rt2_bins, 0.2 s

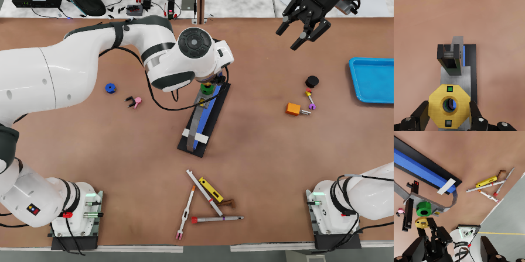R 409 -232 496, -37 52 -77, -90 -39 17, 69. L 390 -5 318, 35 -12 -93, -37 -93 -2, 51. Camera -88 36 1046, 36 0 -93, -1 -100 0

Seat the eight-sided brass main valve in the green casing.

0 128 128 128 128 128 128 52 128 128 128 127 128 127 224
